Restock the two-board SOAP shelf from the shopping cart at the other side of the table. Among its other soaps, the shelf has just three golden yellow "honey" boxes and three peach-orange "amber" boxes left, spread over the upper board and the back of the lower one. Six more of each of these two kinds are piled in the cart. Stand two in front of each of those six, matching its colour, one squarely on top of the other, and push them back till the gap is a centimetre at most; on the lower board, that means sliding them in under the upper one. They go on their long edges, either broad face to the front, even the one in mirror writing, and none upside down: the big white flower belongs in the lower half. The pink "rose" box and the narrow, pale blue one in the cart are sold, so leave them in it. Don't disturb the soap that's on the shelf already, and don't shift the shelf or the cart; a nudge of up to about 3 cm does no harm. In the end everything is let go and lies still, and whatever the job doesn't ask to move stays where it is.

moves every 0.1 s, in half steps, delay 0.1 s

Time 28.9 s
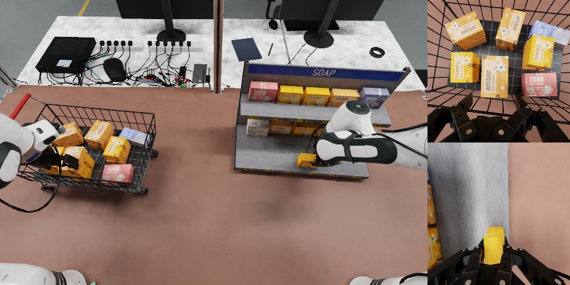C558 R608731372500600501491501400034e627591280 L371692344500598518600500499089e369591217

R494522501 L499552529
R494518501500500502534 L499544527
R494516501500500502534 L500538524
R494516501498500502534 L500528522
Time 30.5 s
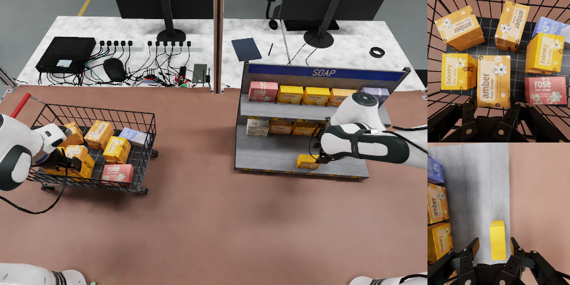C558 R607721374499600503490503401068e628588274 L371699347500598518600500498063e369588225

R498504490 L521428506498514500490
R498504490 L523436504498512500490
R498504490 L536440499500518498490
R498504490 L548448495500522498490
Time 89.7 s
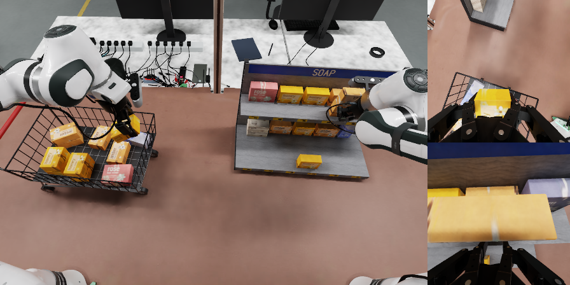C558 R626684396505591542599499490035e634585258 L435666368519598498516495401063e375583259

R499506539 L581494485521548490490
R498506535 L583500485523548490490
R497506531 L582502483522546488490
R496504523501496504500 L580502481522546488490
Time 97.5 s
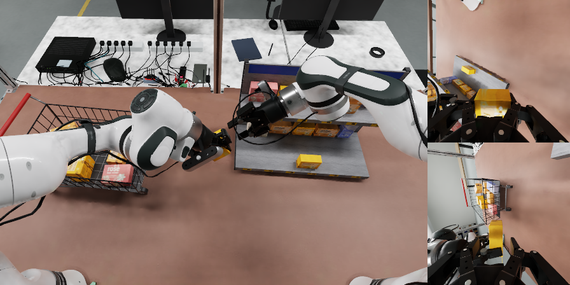C558 R515665364416550478552585495068e619591277 L506675350549586513416550479063e388586267

L495504497
L497504496
L497504496
L497502496
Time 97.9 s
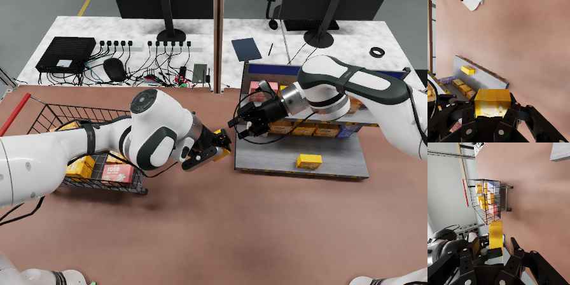C558 R515665365416550478552585495068e619591277 L506675350549586513416550479063e388586267

R491506494 L497502496
R482512491498502498500 L497502496
R459528485 L497502496
R440542482 L497502496
R440544484497504496500 L497502496
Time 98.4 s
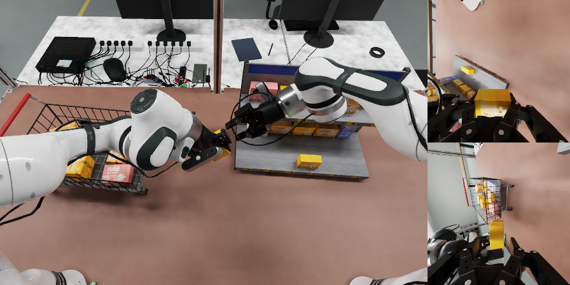C558 R512666363416549477551586495068e618591278 L506675350549586513416550479063e388586267

R447540487 L498502498
R458530493
R469518499
R476510504
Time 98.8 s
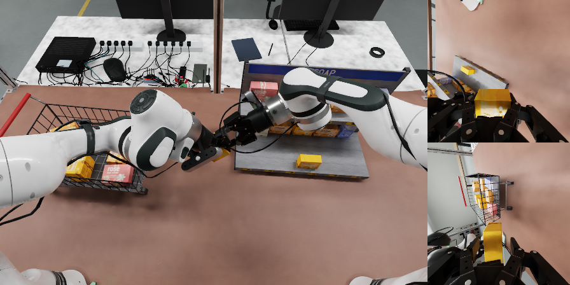C558 R504672360416549477552585493068e615593280 L506675350548586513416550479063e388586267

R481506506504504499460
R483504505504504499460
R489502506504502499460
R493502505504502497460
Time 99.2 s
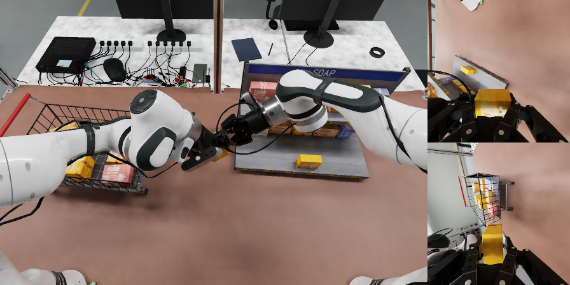C558 R502673360416549477551585493042e614593280 L506675350548587513416550479063e388586267

R495500507502502498465
R497500505502502498466
R497502505502502498466
R497500505
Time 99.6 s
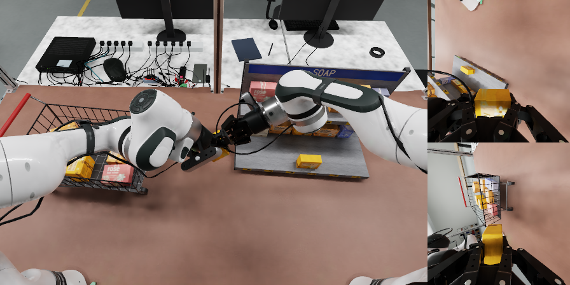C558 R502673360416549477551585493034e614593280 L506676350548587513416550479063e388586267

R497500505 L502498500500500500526
R497502505 L500496498500500500526
R497502505 L500496498500500500526
R497500505 L500496498500500500518
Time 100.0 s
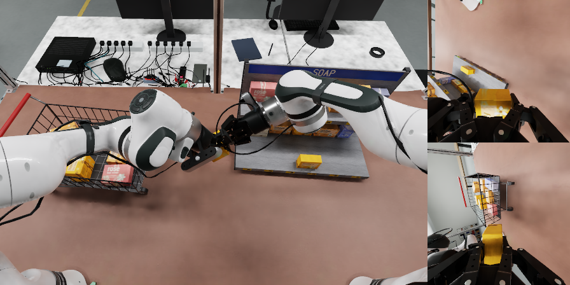C558 R502673360416549477551585492034e614593280 L506675350548587513416550479078e387586267

R497498505
R497498507 L500504498
R503506508 L489486496
R510516508504500497490 L479466494
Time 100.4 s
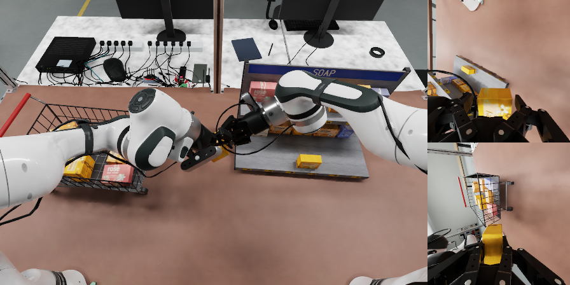C558 R502674360416549477552585492034e614594281 L506674350548586513416550479089e387586266

R528528511509496494490 L466452494
R547536514515492491490 L457446496498498500500
R566536515522486486490 L443458502496492501493
R581532508527480481490 L436476507494486501493
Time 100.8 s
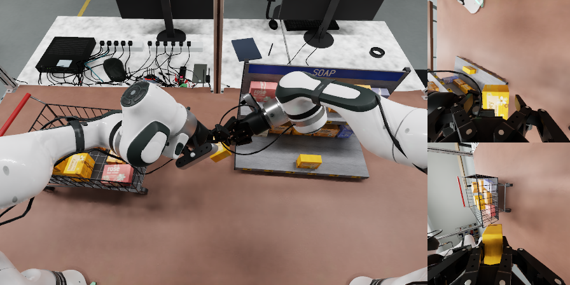C558 R505677362416550478552585497034e614594282 L502668349548587513416550478089e384585263

R586526503529476479490 L427496513492482501494
R587520498531474478490 L424510516491480504500
R589512496531474478490 L420516517489478504500
R591508496533474478490 L420516517488478502500
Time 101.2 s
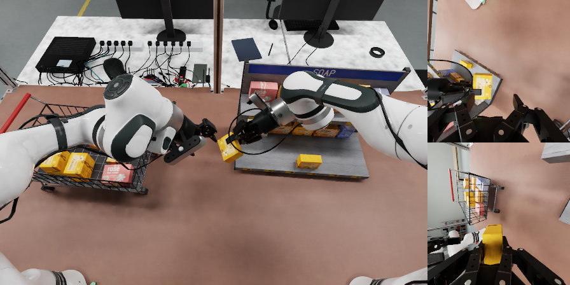C558 R515683364423560477558580514034e615594282 L492666351545588514417547469082e380584258

R592504493532474476490 L420516517488478502500
R596504491532472476490 L420514517490478502500
R598506488530474476490 L421512514490478502500
R598508488531474478490 L423512514490478502500
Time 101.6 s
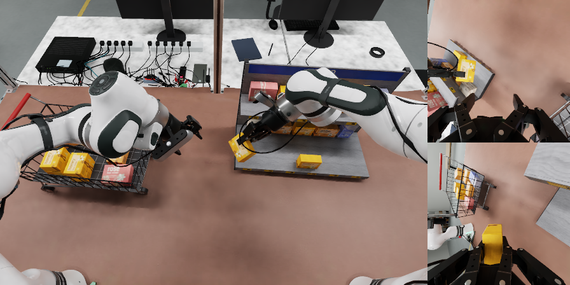C558 R526686367432570478562571534034e617593281 L480669354541590513421543457082e377583256

R600508490531474478490 L423512514488478502500
R600510490531474478490 L422512516491476504500
R598510492530474476490 L422510518491476504500
R599508494530474476490 L420510519491478504500
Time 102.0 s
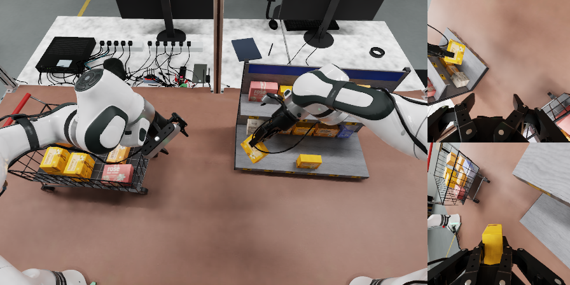C558 R538689367441578480562560551034e619592279 L469671356538591513426539445082e375583253

R597508497530472476490 L420512517491478504500
R597508497530472476490 L418512519491478504500
R597508499528470477490 L420512519491478506500
R597508499526470475490 L420512519491478506500
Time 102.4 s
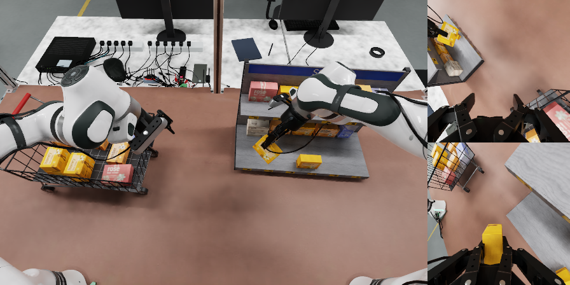C558 R549693368451586482558547567034e621590277 L457673359535593511433534434082e373583251

R597508499524470475490 L422512518493478505500
R595508499524468475490 L422512518493478505500
R595506499522468476490 L422512518492478503500
R596506501522466474490 L420510519491478504500
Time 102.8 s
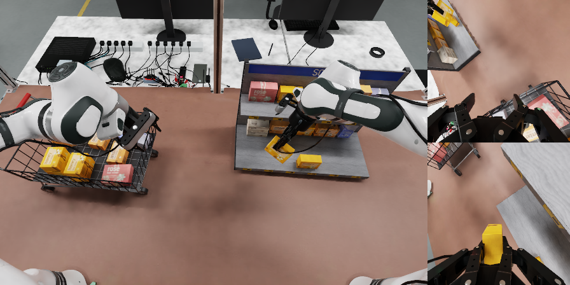C558 R561696370463591484550534580034e622590276 L446675362532594510440528425082e372583251

R596504501522466474490 L420510519491478504500
R596504501522466474490 L420510519491478506500
R596504501522466476490 L422510518493480505500
R596504501522466476490 L424510518493480505500
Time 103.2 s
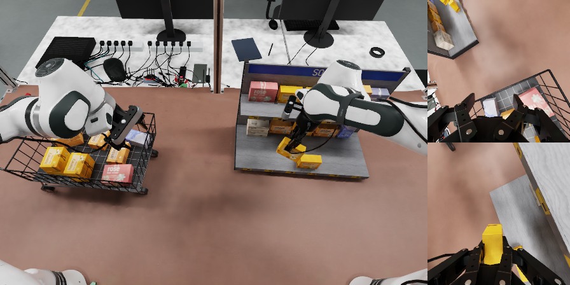C558 R572700371476596486538523590034e623590276 L434677364529595508449522417082e371583250

R596502501522466476490 L424510520493478505500
R596502501522466476490 L422510520493478505500
R594504501522466476490 L422512520495478505500
R591506500522468476490 L425512522495478505500
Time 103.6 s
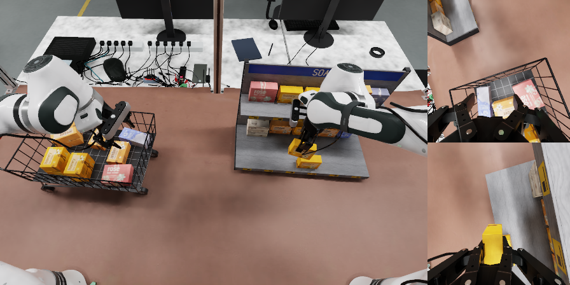C558 R584703373488599490524512596034e624589275 L422678367525597507459517410082e370583251

R577516498519472480490 L425514522495478505500
R564526496517478483490 L425514522495478507500
R546528494514484487490 L419516525495476507500
R531528494510490490490 L414518528495474507500
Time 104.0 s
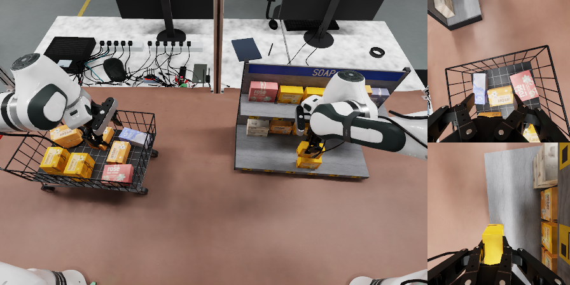C558 R593708374496600495512505599034e625589274 L411680369522597507470513405082e370583251

R524526496509492492490 L408520531495472507500
R518516501507494495490 L430518527495480505500
R517508505507496495490 L430520529495480507500
R516500507507496495490 L426522532495478507500
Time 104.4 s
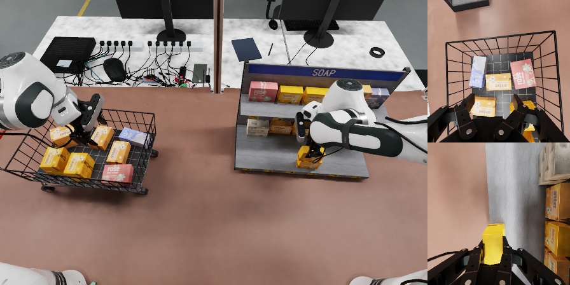C558 R595713372497600496510504599034e625589274 L398681371518598507483511402082e369583251

R516496509507496495490 L417526537493474507500
R516494507507496495490 L433524534495480505500
R516494507507496495490 L430524539495480507500
R516494507507496495490 L425522544493478507500
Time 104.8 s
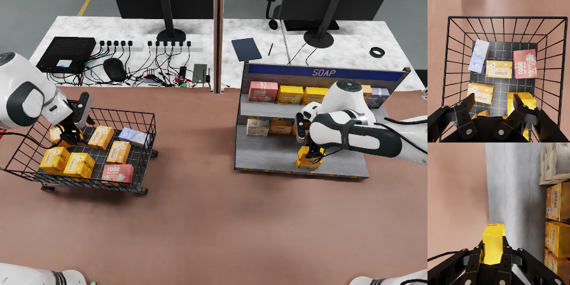C558 R595714372497600497510504599034e625589274 L386683373514599507496508400082e369583252

R516494507507496495490 L416520550494474509500
R516494507507496495490 L431518547495480507500
R513494504505498495490 L429520547495480507500
R508494501 L423520546493478507500
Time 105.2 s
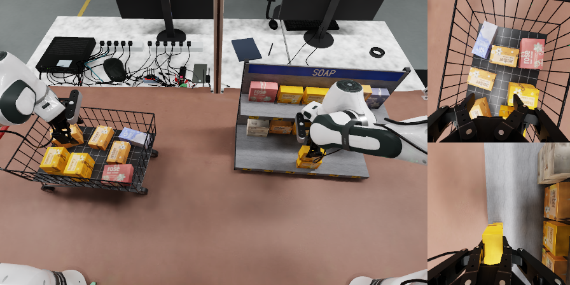C558 R596714373499600498509502600034e625589274 L375685375510599507508506401082e369583255

R504492497 L413522548493474507500
R501492496 L429518545493480505500
R499492496 L425520546493480505500
R499492496 L421522547493478507500
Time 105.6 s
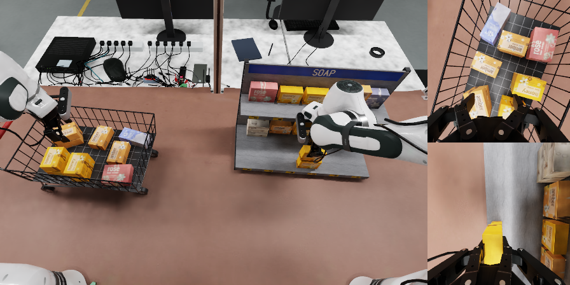C558 R597714373499600499508501600034e625589274 L364687378507600505521504402082e368583260

R499492496 L417522548493476507500
R499492496 L429520545493480507500
R499492496 L436520542493484505500
R499492496 L446518540495486505500
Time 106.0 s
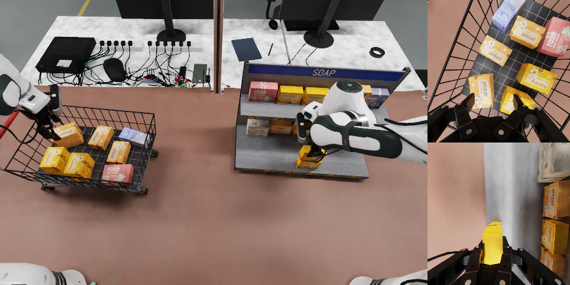C558 R597714374500600499508501600034e625589274 L353689381503600503533502406082e367584265

R499492494 L452516539495488505500
R499492494 L458516536495490505500
R501494494 L463514533497494505500
R501496496 L467514532496496503500
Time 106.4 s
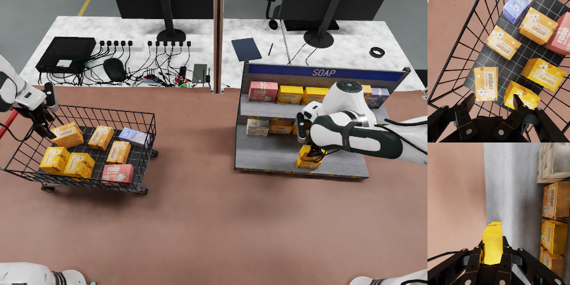C558 R596713374500600499508501600034e625589274 L347690383502600502540501408082e367585268

R501498496 L471514530496496503500
R501498496 L475512529
R501498496 L475512529496496503500
R499498496 L475514529
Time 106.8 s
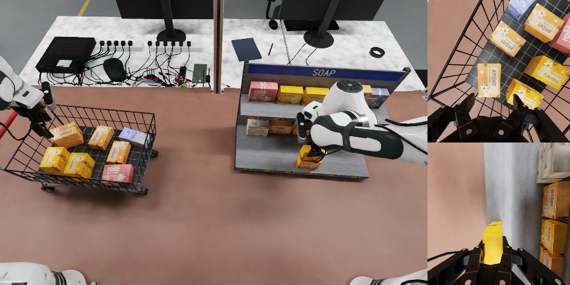C558 R597713373500600500508500600034e625589274 L344690384501600501542501409082e366585270

R499498496 L479514528
L482512526
L486512525
L488510524
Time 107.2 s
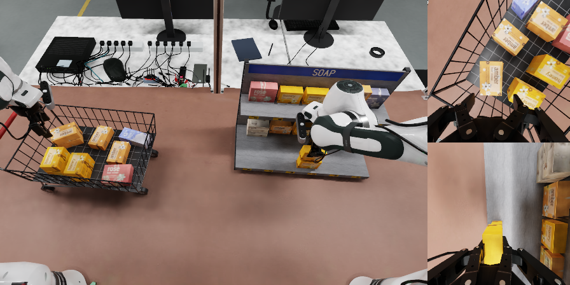C558 R597713373500600500509500600034e625588273 L342690384501600501544500410082e366586271

L490510524
L490510524
L490512524
L490512522
L491512520
L493510518
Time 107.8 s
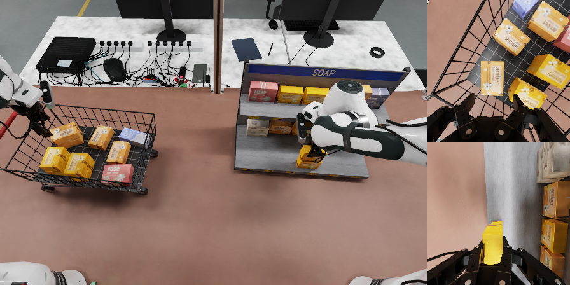C558 R597713373500600500509500600034e626588273 L342691385501600501544500410082e366586272

L493508516
L493506516
L495506515
L494506513
L494506513
L494506513
L494506513
L494506513
L494506513
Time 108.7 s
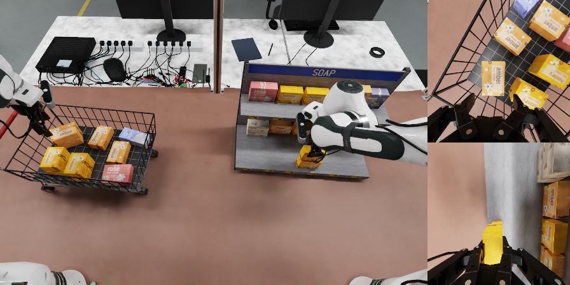C558 R597713373500600500509500600034e626588273 L341691386500600500544500410082e366586273

L496506511
L499504506
hold
hold
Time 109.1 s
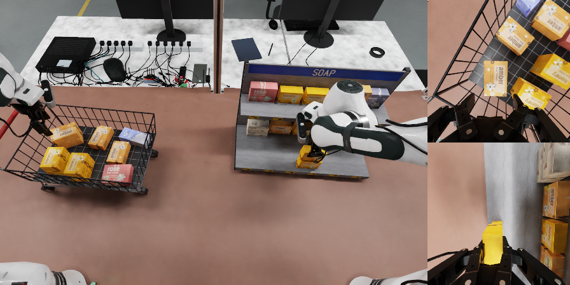C558 R597713373500600500509500600034e626588273 L341692387500600500544500410082e366587275

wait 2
R505500505
R508500509
R511502514
R509502515
R509504517
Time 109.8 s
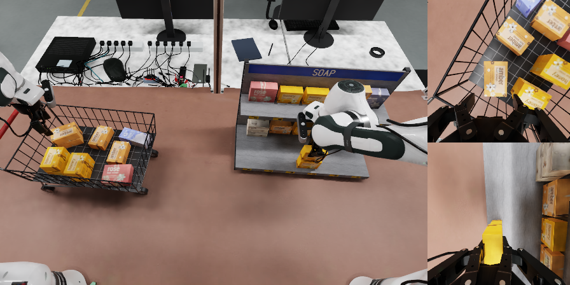C558 R598713373500600500510500600034e626588273 L341692387500600500544500410082e366587275

R508508519
R505508517
R503508518
R501508516
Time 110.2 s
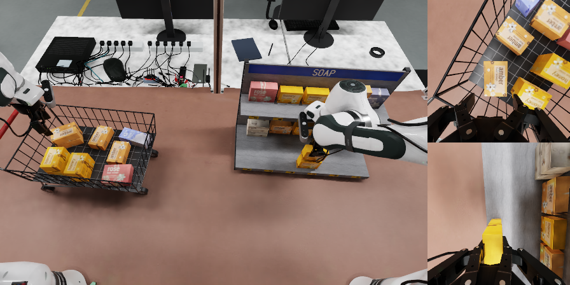C558 R599713373500600500510500599034e626588273 L341692387500600500543500410082e366587275

R501508516
R501508516
R501508516
R501508516
R501508516
R501508516
R501508514
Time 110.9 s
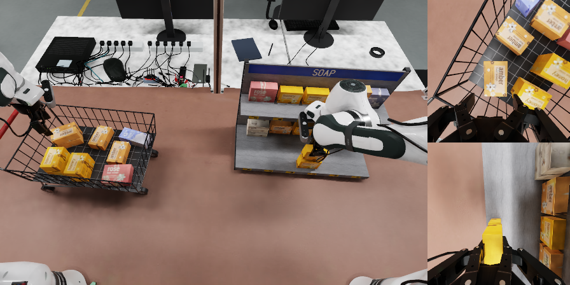C558 R599713374500600500509500600034e626589274 L341692387500600500543500410082e366587275

R497506509
R494504503
R494500499
R495498497
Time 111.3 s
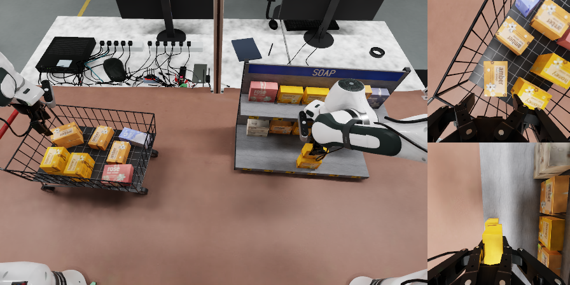C558 R599714376500600500509500600034e625589276 L341692387500600500543500410082e366587275

R495496495
R495496495
R495496495
R495496495
R495496495
R495496495
R497496496
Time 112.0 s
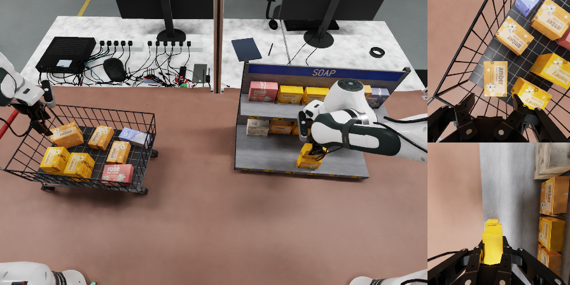C558 R599714376500600500508500600034e625589276 L341692387500600500543500410082e366587275

R499496496
R499496496
R499496496
R499498496502502502490 L502506500
R501500496 L502512500
R501502496 L502532500
R503504493 L502550500
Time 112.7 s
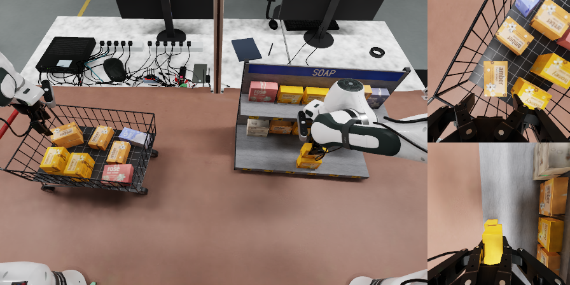C558 R599714377500600500508500600034e625589276 L341692387500600500543500410082e366587275

R503506491 L500564500
R503508491 L499574506
R502510489 L498574511
R502512489 L498572513
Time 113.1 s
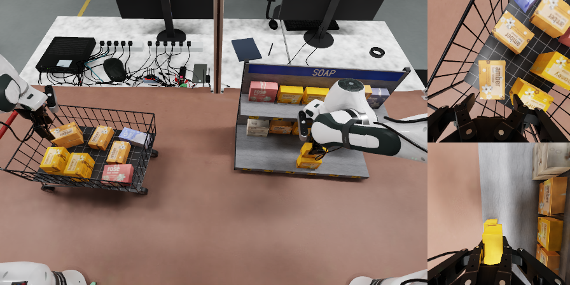C558 R599714377500600501509499600034e625589276 L341698385500600499543499410082e366587276

R502512489 L499566514
R501510492 L499562514
R501508492500500502534 L499552514
R501508492500500502534 L499546514
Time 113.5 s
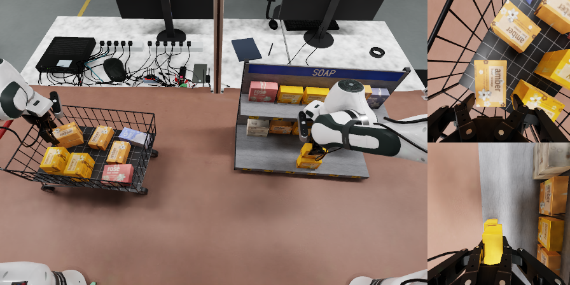C558 R599715377500600501509499600034e625589276 L341705386499600498543499410082e366588279

R501508492500500502534 L500534512
R501508492500500502525 L500526512
R500486490500500502513 L500522512
R500464490 L500520512
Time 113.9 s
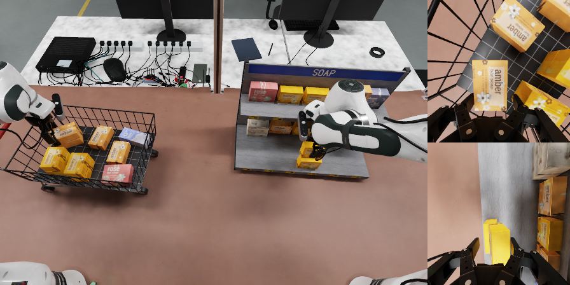C558 R599715377500600501509499600068e625589276 L341707386499600498543499410082e365588281

R500444488498498500500 L500520512504498499460
R501428484498496500500 L500520512504498499460
R504434477500486498500 L500520512504498499460
R507448470499478496500 L500520510504498499460
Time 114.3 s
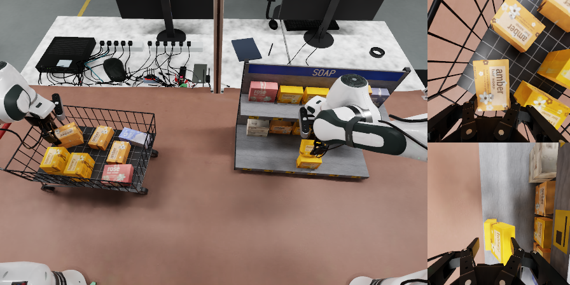C558 R598708377499600502508498600068e626588273 L341707386499600498543499410060e365588281

R511470459499466494467 L500522510504498499460
R516488452501458492467 L500522510504498497460
R516498444500452490468 L502498510504498497460
R518502440502448489485 L501476508
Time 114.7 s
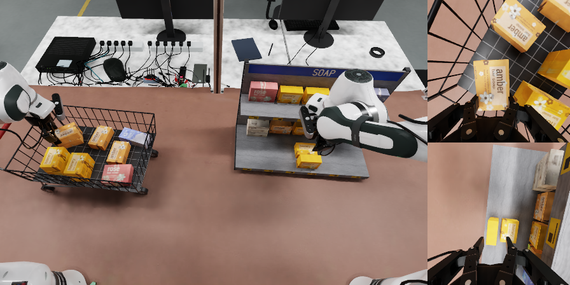C558 R598703375500600502491498600042e628587269 L341707386499600499543499410058e365588281

R516500440502448489500 L511448506501494496490
R514498443504448491500 L523420502501492494490
R512498453505462493500 L524424500501492494490
R512498453505460493500 L541422493501486492490
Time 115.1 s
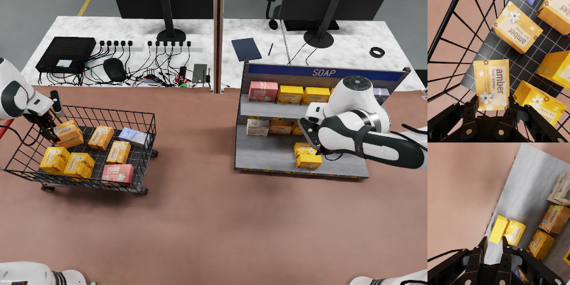C558 R599704370504600503466498594034e629586265 L341703387500600499543499410058e366588279

R511498451505456493500 L556428486500482488490
R511500447505450493500 L570428483499478486490
R510500445505448493500 L578426482499476484490
R510504445506446491500 L574430483499476484490
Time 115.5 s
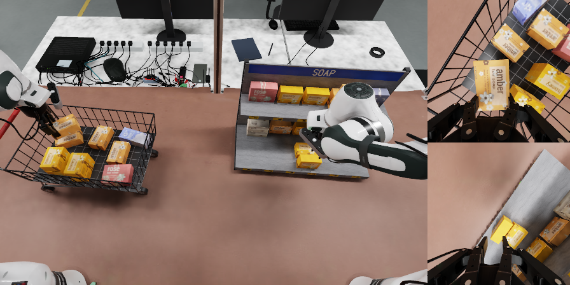C558 R600704366506600506445499584034e630585260 L348693385504600498548497413058e367586274

R509508448506446489500 L570436485499478486490
R508516454508446486500 L559448487500482488490
R507524460508446486500 L549456491498484490490
R506536468507448484500 L535470494499488492490
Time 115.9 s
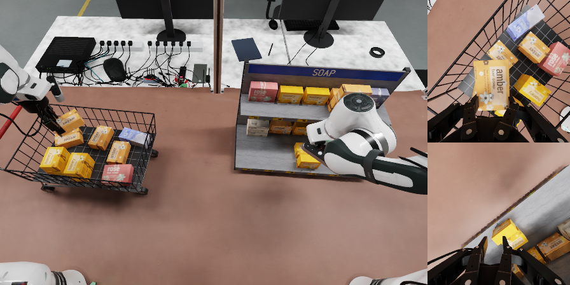C558 R601705362510599511425500566034e632584256 L356685383509600499555494417058e368585269

R506544475507448482500 L526480497499490494490
R504550479507448481500 L518486501499492494490
R501556484507448481500 L516488501499492494490
R500562490506450479500 L516486501499492496490
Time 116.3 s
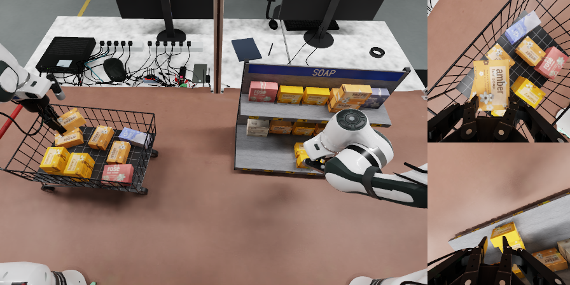C558 R602710360515597518410506544034e632584255 L358684382511599498557493418058e368585268

R501568494504450479500 L514486501501494496490
R501578496504452479500 L514486501501494496490
R502584498504456479500 L514486501501494496490
R501568496503470485500 L514486501501494496490
